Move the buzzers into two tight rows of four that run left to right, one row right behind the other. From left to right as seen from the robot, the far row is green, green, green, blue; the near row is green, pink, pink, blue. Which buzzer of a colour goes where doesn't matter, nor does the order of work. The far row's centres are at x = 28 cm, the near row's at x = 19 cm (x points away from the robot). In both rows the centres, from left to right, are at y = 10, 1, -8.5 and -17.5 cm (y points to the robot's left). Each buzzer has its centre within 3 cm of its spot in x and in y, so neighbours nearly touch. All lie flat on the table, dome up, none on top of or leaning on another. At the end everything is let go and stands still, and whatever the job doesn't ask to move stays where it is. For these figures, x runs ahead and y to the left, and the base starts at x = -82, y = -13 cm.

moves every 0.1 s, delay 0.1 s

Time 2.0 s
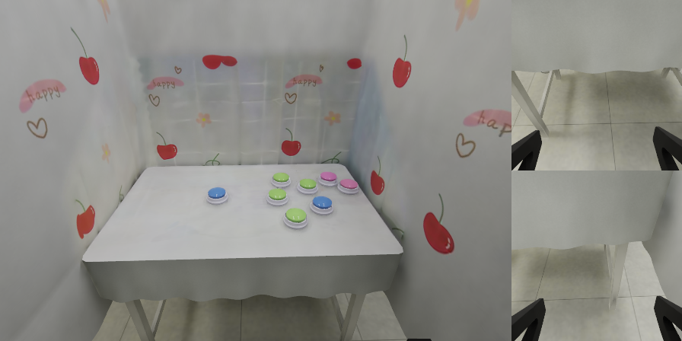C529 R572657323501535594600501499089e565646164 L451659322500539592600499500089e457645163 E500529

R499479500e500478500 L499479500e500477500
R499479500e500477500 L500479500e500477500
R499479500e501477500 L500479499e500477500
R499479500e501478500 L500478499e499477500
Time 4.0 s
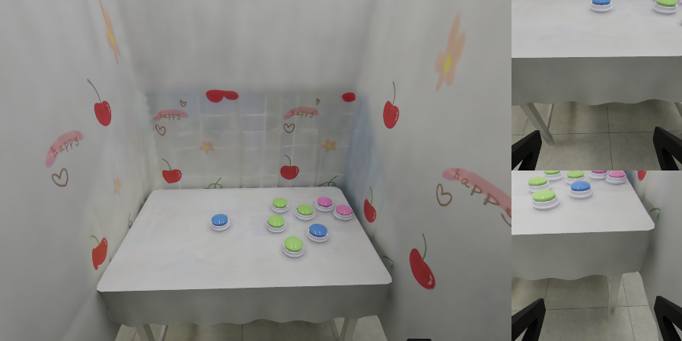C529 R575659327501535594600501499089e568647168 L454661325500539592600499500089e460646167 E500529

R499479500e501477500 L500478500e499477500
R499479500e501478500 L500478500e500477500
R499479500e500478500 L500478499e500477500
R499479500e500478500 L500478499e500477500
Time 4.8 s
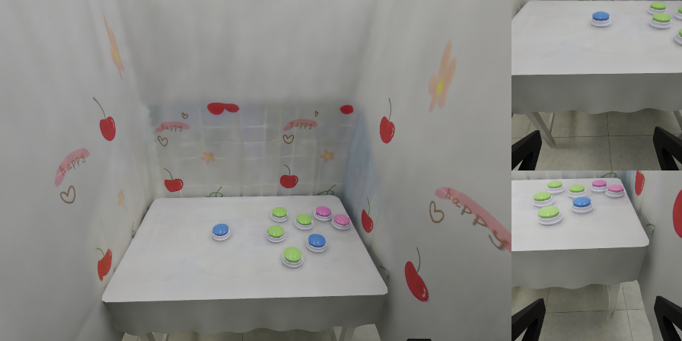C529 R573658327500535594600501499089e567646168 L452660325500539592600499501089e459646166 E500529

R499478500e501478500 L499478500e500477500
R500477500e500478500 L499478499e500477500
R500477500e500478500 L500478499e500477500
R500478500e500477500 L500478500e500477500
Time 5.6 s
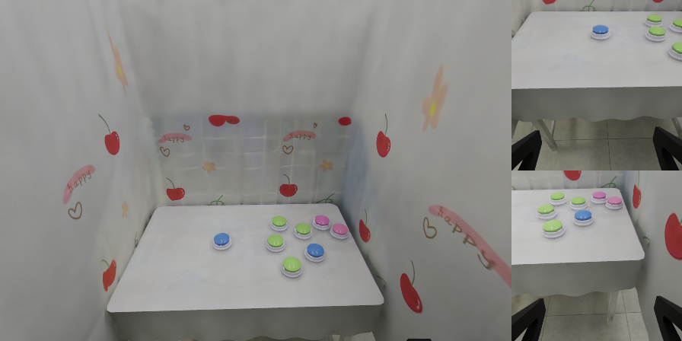C530 R574662326502535594600501498089e566651167 L454664326501539592600499499089e458650167 E500529

R500484500e500484500 L500484500e500483500
R500490500e500491500 L500491500e500490500
R500496500e500496500 L500496500e500496500
Re500498500 Le500497500
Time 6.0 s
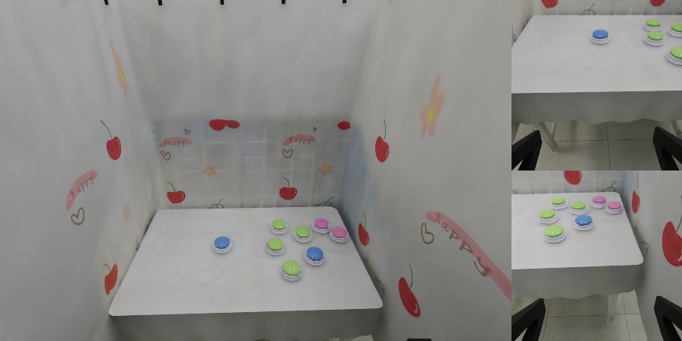C529 R576658330500535594600501499089e570646171 L455660329500539592600499500089e462645170 E500529

Re500498500 Le500497500
Re500498500 Le500498500
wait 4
R500492500e500492500 L500492500e500492500
R500485500e500485500 L500485500e500485500
R500479500e500479500 L500479500e500479500
R500477500e500478500 L500478500e500477500
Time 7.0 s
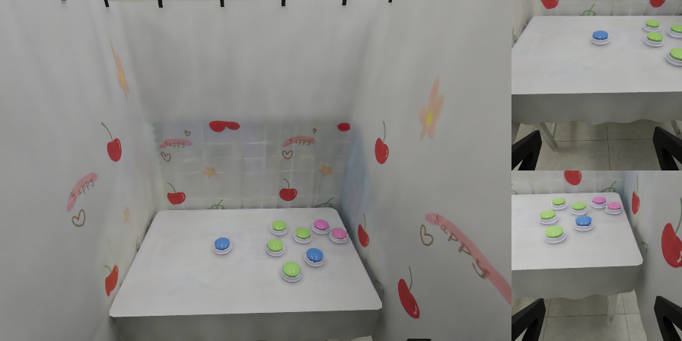C529 R576657330500535594600501499089e570646171 L455659329500539592600499500089e462645170 E500529

R500477500e500478500 L500477500e500477500
R500477500e500478500 L500477500e500477500
R500477500e500478500 L500477500e500477500
R500477500e500477500 L500477500e500477500
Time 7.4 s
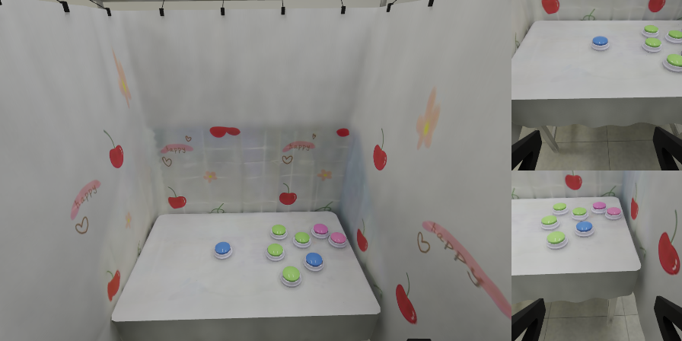C529 R581658327501535594600501499089e574647168 L460660326500539592600499500089e466646168 E500529

R500478500e500478500 L500478500e500478500
R500485500e500485500 L500485500e500485500
R500492500e500492500 L500492500e500492500
R500498500e500497500 L500497500e500497500
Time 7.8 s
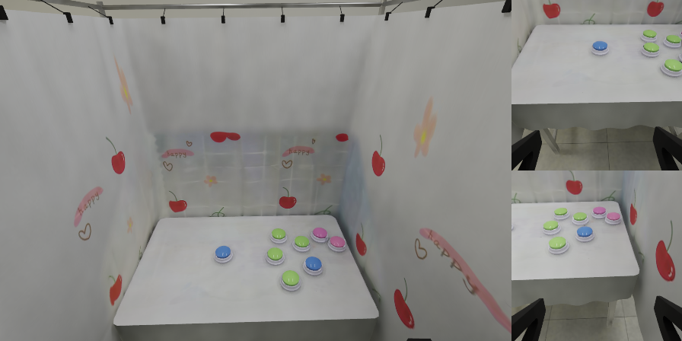C529 R577656328500535594600501499089e571645169 L457658326500539592600499500089e463644167 E500529

Re500499500 Le500499500
Re500499500 Le500499500
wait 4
E499686
E499686
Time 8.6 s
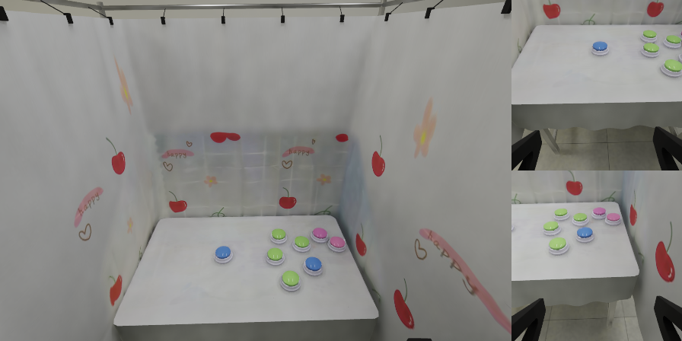C529 R577656328500535594600501499089e571645169 L457659326500539592600499500089e463644167 E500534

E500644
E500568
E499515
hold
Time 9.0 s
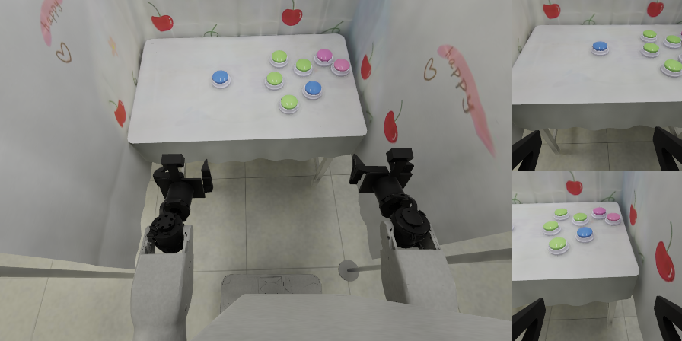C567 R575649325500535594600501500089e570638166 L454651323499539592600499501089e462637164 E500566

hold
B505502500
B510503500
B514505500
B518506500
B519507500
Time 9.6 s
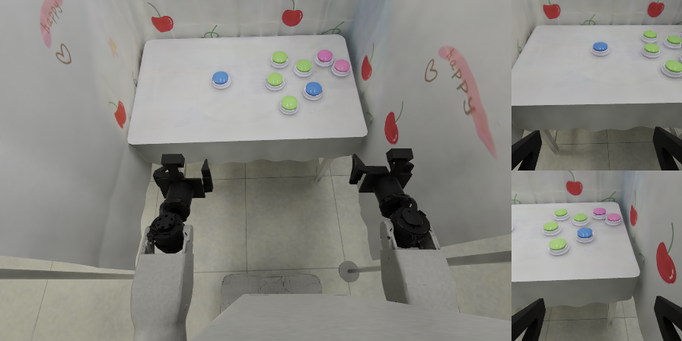C567 R575649326500535594600501500089e570638167 L454651323499539592600499501089e462637165 E500566

B519507501
B519507501
B519507501
B519507500
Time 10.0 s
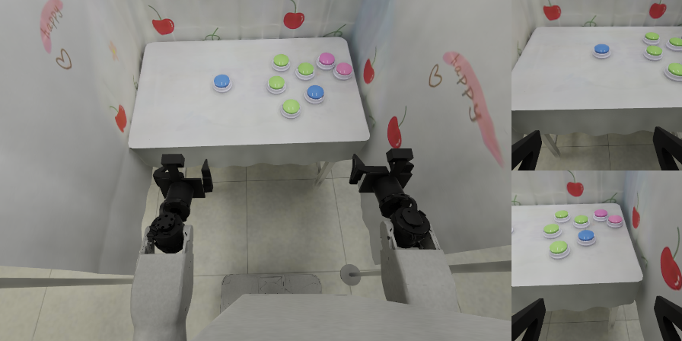C566 R572651323499535594600501500089e567640164 L451654320499539592600499501089e459640162 E500566

B520507500
B520507500
B520506501
B519506501
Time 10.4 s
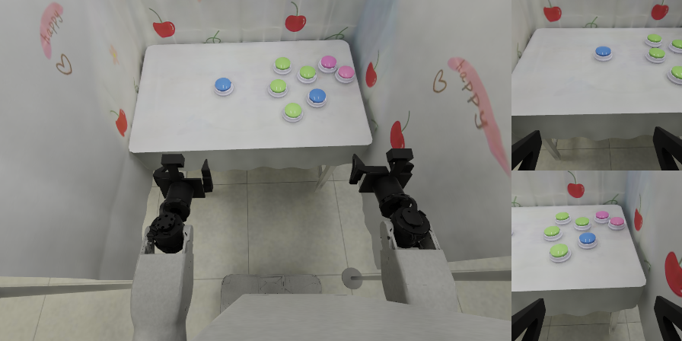C567 R577652324500535594600501499089e570641165 L456654322500539592600499500089e462640163 E500566

B519506500
B519507500
B519507501
B520507501
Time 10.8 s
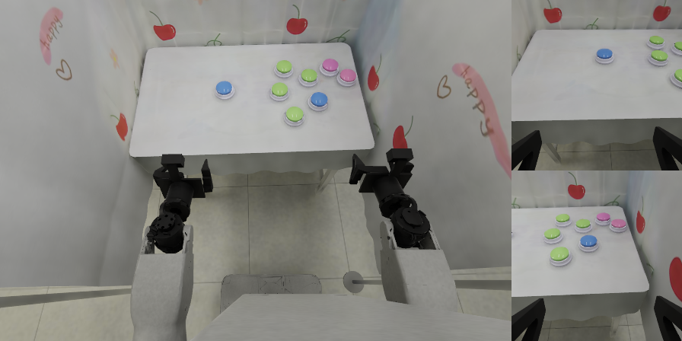C566 R573651327500535594600501500089e567640168 L452653324500539592600499501089e459639166 E500566

B520507500
B520507500
B519507501
B519507501
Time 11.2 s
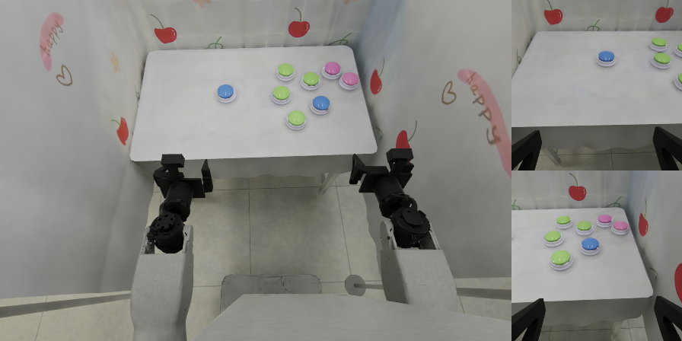C567 R574649325500535594600501500089e569638166 L454651322499539592600499501089e461637164 E500566

B519507501
B519507500
B519507500
B519507501
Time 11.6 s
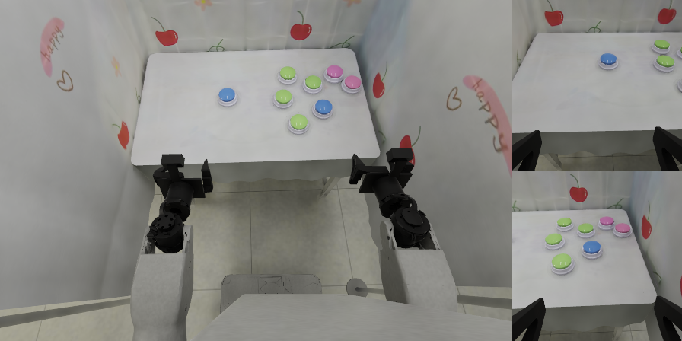C567 R575652326499535594600501501089e571641167 L454654322499539592600499502089e463640164 E500566

B519507501
B520507501
B520507501
B520507501
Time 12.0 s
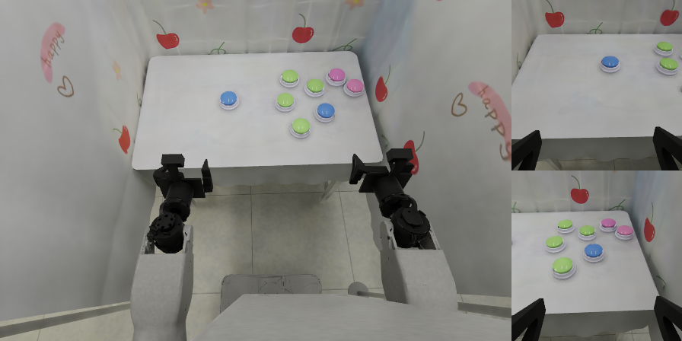C566 R573655327500535594600501500089e568643168 L453657324499539592600499501089e460643166 E500566

B520507500
B519506500
B519506501
B519506501
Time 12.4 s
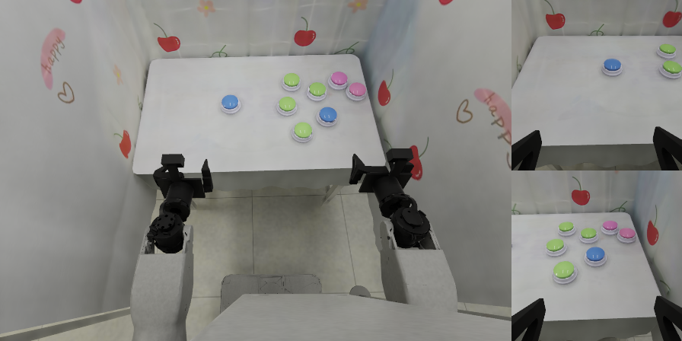C567 R574650327500535594600501500089e570639168 L454653324499539592600499501089e462638166 E500566

B519507501
B519507501
B519507500
B519507500
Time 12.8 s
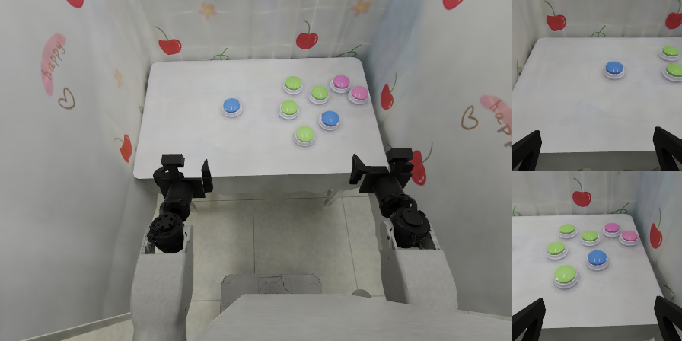C566 R578653325501535594600501499089e571642166 L458655323501539592600499500089e463641165 E500566

B520507501
B520507501
B520507501
B520507501
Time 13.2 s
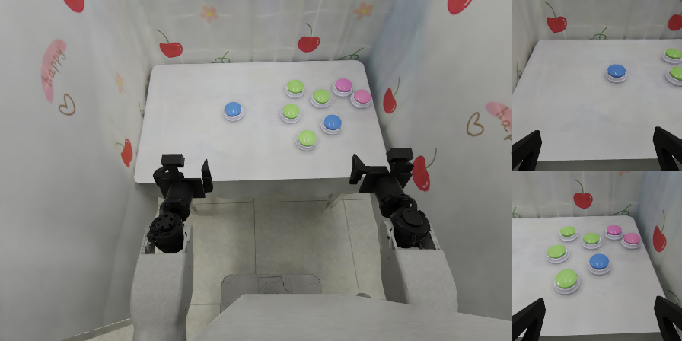C566 R574647327499535594600501501089e571636168 L454649324499539592600499502089e463635165 E500566

B519507500
B519507500
B519507501
B519507501
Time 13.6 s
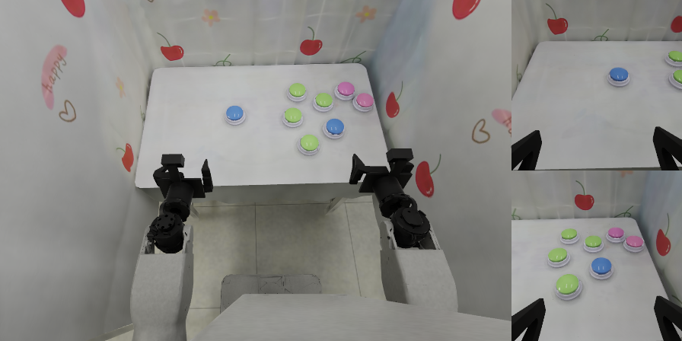C567 R575650326500535594600501500089e570639167 L455653323500539592600499501089e462638165 E500566

B519507501
B519507500
B519506501
B520506501
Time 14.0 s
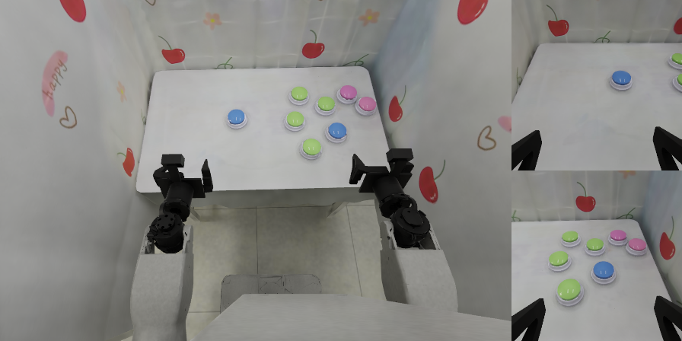C565 R575647328500535594600501499089e569636169 L455650326500539592600499500089e461635168 E500566

B520506500
B520507501
B520507501
B519507501
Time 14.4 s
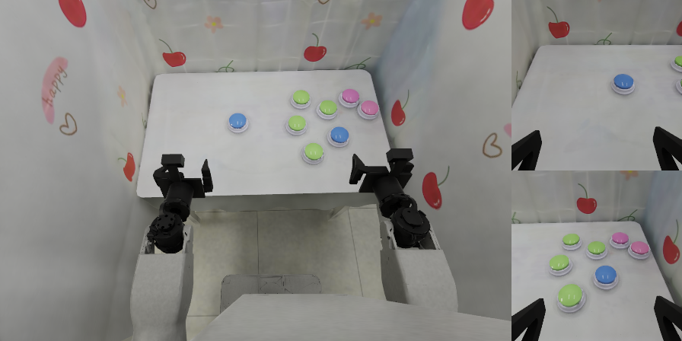C567 R574652327500535594600501500089e569641167 L454654324499539592600499501089e461640165 E500566

B519507501
B519507500
B519507500
B519507501
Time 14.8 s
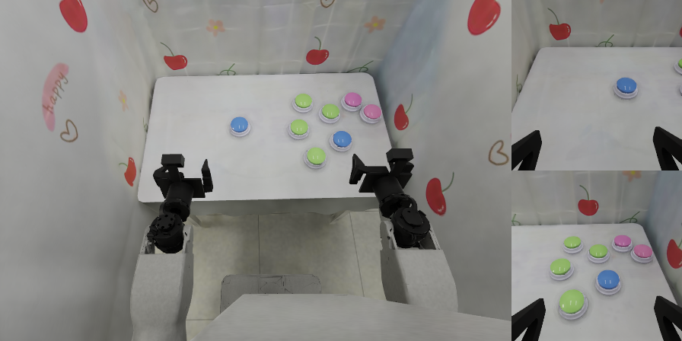C566 R574650326500535594600501499089e568639167 L454652324500539592600499500089e460638166 E500566

B519507501
B519507501
B520507500
B520507500
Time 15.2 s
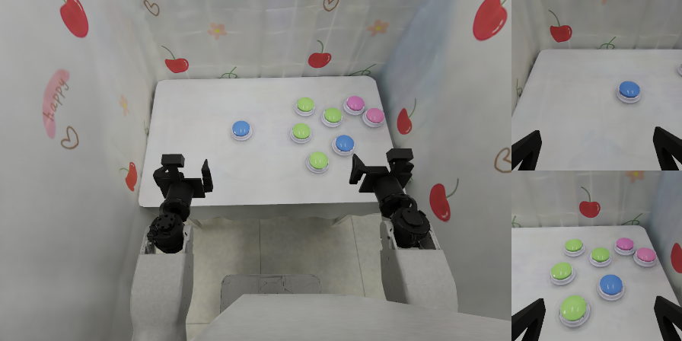C566 R572650326499535594600501501089e569639167 L452652322498539592600499502089e461638164 E500566

B520507501
B520507501
B519507501
B519506501
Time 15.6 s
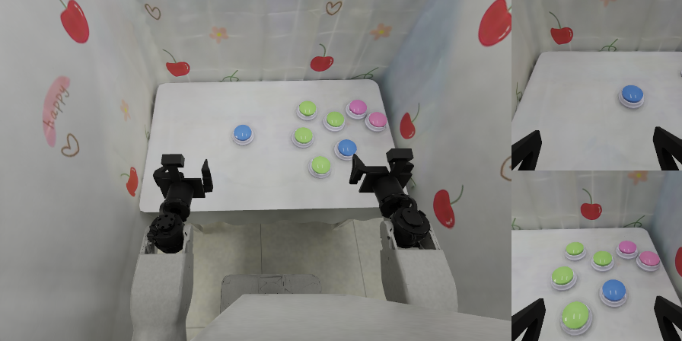C567 R573651326500535594600501500089e568640167 L453653324500539592600499501089e460639166 E500566

B519506500
B519506501
B519507501
B519507500
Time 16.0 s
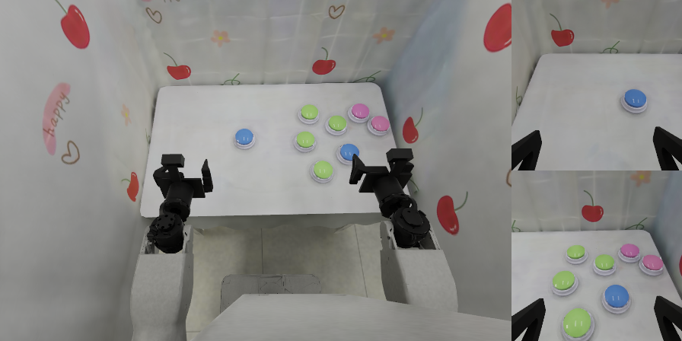C567 R572651329501535594600501499089e566640170 L452653328500539592600499500089e458639169 E500566

B520507500
B520507501
B520507501
B519507500
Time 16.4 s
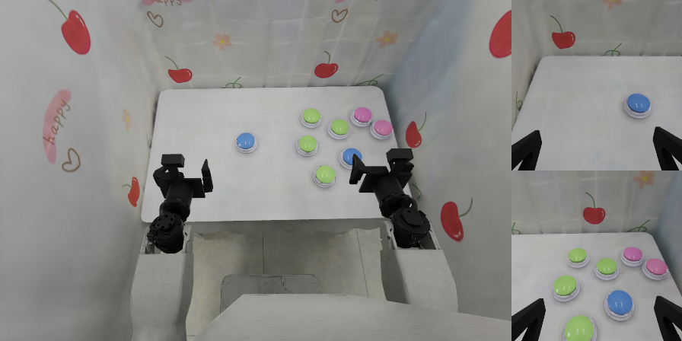C567 R575651326500535594600501499089e570640167 L455653324500539592600499501089e462639166 E500566

B519507501
B519507501
B519507501
B520507501
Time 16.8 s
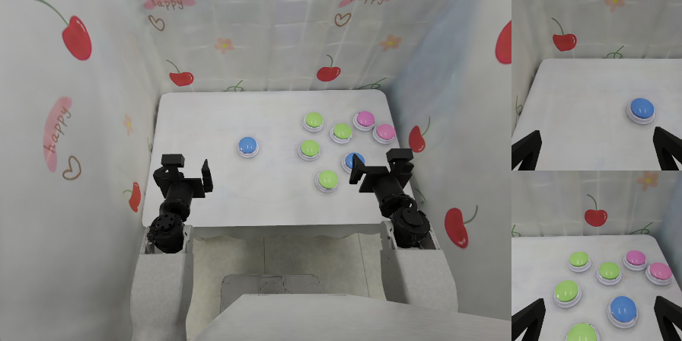C567 R579649327500535594600501500089e574638168 L459651324499539592600499501089e466637166 E500566

B520507500
B520507500
B519507501
B519506501
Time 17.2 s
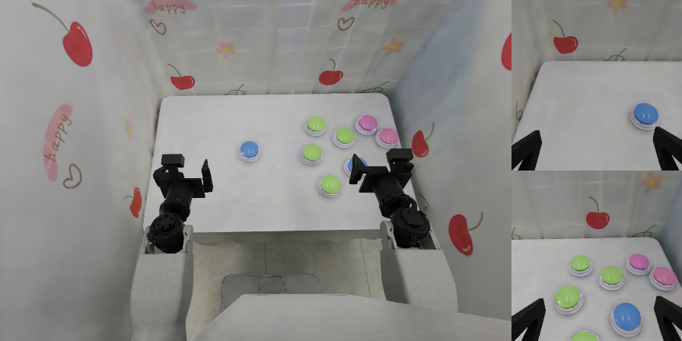C566 R576649328500535594600501500089e571638169 L455652325499539592600499501089e463637167 E500566

B519506500
B519506500
B519507501
B519507501
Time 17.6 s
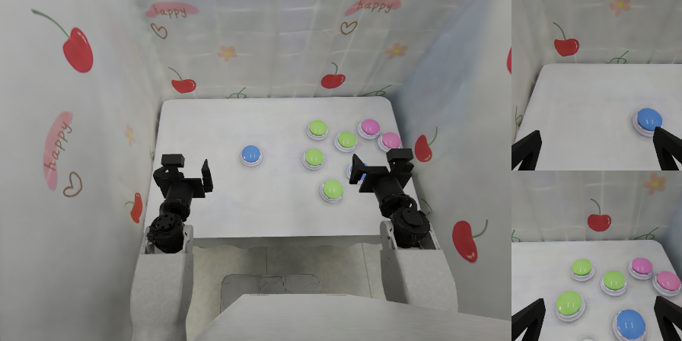C567 R573651324500535594600501500089e568640165 L452653321499539592600499501089e460639162 E500566

B520507501
B520507501
B520507501
B520507500
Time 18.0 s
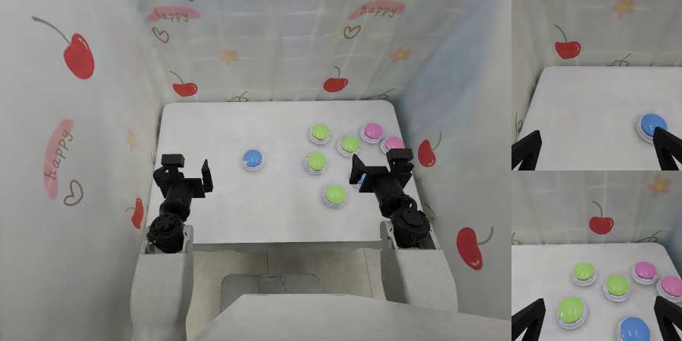C567 R572649325500535594600501500089e567638166 L452652322500539592600499501089e459638164 E500566

B519507500
B519507501
B519507501
B519507501
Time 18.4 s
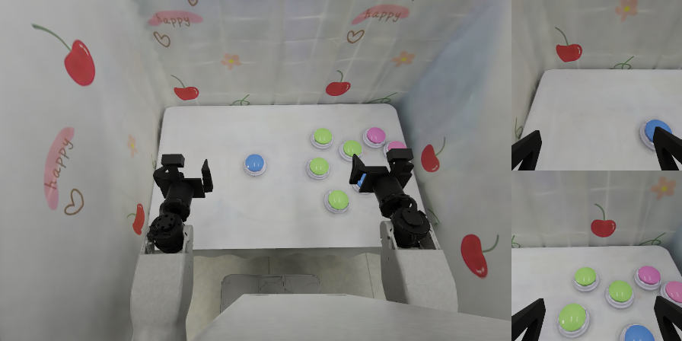C566 R576651326500535594600501499089e570640167 L455653324500539592600499500089e462639165 E500566

B519507501
B519507500
B519506500
B520506501
